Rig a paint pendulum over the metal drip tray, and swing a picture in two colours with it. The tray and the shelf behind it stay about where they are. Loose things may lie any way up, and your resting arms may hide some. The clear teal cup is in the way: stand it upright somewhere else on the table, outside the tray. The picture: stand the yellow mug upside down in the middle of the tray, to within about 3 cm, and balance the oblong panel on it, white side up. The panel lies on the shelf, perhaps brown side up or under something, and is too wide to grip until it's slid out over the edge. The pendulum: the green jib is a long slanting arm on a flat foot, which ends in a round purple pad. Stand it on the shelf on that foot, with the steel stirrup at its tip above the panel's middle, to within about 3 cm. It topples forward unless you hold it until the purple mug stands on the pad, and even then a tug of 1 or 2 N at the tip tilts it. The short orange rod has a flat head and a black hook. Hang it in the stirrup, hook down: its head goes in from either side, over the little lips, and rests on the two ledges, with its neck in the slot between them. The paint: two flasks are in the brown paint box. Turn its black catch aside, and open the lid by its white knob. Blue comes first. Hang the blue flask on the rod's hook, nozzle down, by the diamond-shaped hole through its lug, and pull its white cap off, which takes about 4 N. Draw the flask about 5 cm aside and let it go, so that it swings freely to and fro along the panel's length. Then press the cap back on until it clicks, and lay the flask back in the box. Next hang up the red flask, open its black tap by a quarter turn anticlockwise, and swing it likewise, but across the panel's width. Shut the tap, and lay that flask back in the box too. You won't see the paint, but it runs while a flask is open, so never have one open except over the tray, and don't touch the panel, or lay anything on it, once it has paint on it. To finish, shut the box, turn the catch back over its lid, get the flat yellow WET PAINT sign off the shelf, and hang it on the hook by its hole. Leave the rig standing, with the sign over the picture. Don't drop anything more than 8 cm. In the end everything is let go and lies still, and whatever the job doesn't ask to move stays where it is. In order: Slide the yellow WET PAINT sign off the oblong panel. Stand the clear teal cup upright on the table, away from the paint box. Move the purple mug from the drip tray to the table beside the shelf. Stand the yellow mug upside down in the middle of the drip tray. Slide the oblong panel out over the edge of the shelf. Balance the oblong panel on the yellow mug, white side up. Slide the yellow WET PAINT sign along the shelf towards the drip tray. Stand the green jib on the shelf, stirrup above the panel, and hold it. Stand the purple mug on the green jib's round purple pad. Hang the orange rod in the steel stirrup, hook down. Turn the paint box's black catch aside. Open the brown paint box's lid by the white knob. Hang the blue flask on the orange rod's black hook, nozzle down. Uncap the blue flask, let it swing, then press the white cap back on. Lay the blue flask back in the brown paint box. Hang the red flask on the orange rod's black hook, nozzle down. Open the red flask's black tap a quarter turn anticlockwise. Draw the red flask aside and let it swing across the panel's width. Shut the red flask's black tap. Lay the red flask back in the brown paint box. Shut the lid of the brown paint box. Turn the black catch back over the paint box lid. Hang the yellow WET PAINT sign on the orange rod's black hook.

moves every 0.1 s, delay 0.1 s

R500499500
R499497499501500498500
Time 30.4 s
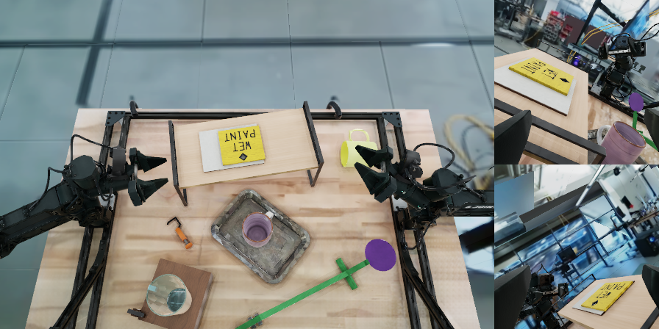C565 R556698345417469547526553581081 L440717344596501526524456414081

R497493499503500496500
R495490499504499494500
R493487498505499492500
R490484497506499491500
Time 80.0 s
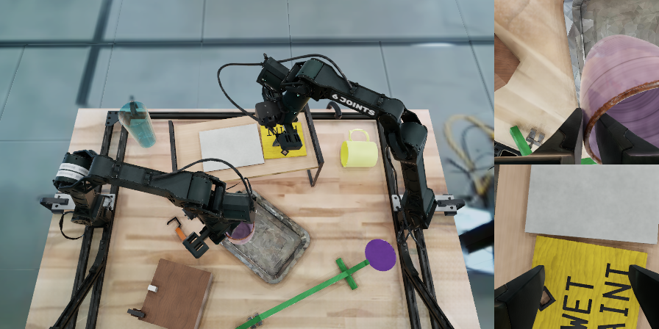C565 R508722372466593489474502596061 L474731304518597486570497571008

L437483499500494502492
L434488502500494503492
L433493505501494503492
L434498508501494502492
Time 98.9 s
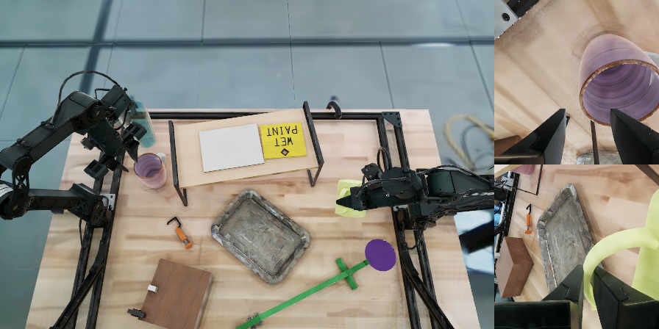C565 R551734327419558507557576533006 L410735354519596482557503582032

R475494488508486504494
R473495486510485504494
R471496485511483505494
R469497484512482506494
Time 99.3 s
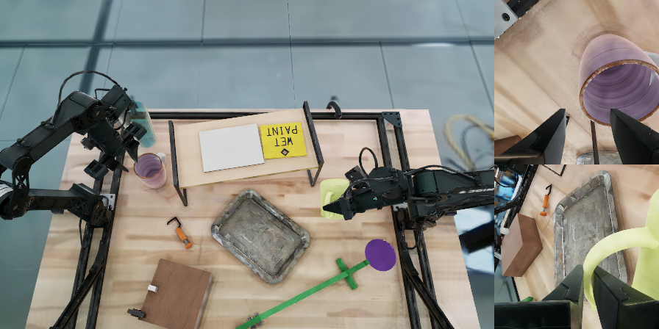C565 R539732321416554495543572554006 L410735354519596482557503582032

R468499484513482507494
R468499482513481508494
R469502481514481509494
R470505480514481510494
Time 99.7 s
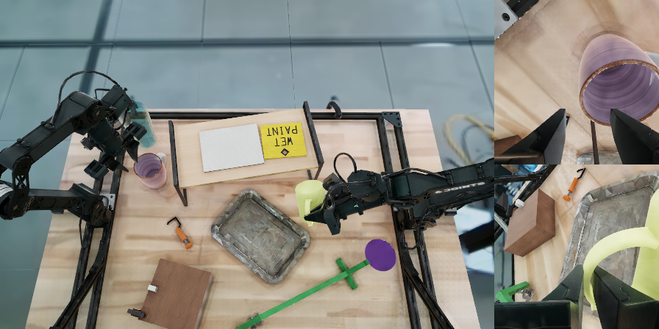C565 R526734314414548481519563575006 L410735354519596482557503582032

R472507481514481510494
R474509482514482511494
R477511481514482512494
R480513482514483512494
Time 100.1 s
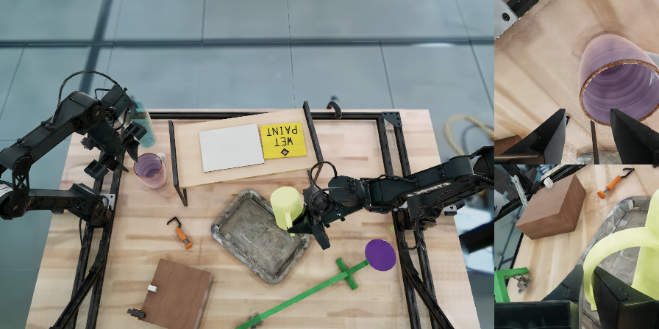C565 R516738307414540468490548587006 L410735354519596482557503582032

R483513483514484512494
R486515484513486512494
R489514485512487512494
R492514487510488510494
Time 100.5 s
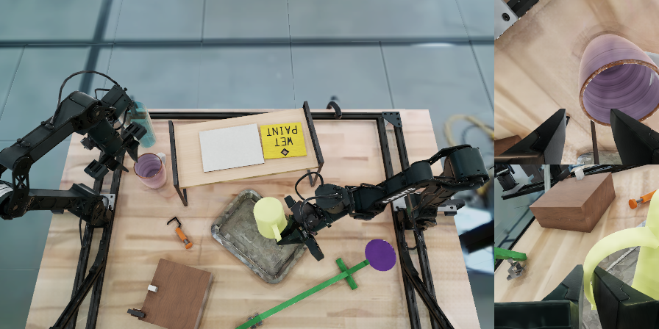C565 R510744300417534456465529589006 L410735354519597482557503582032

R494513489509489509494
R496511491508491508494
R498509492506493507494
R499507494504495506494
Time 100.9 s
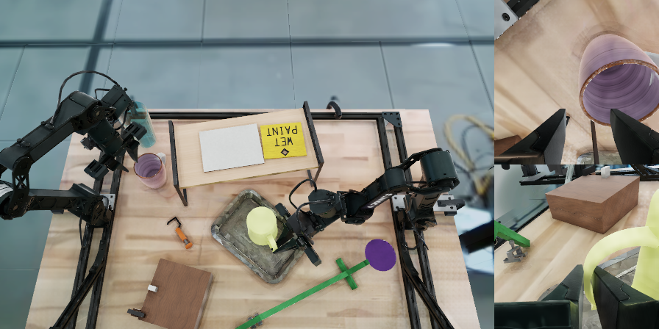C565 R508748297419530449452516586006 L410735354519597482557503582032

R499503497503497504494
hold
hold
hold
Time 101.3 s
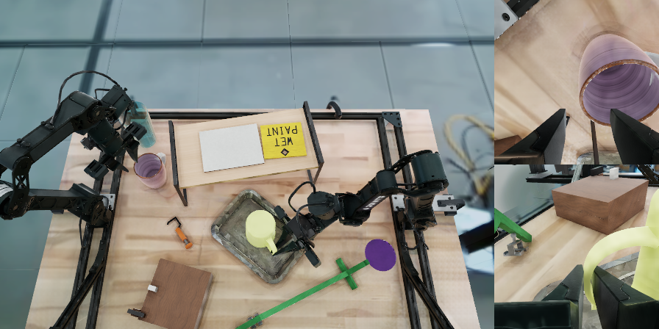C565 R508750296420528447448511585006 L410735354519597482557503582032

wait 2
R499503500
R500506500500501500494
R500510499500502501494
R499513499500503501494
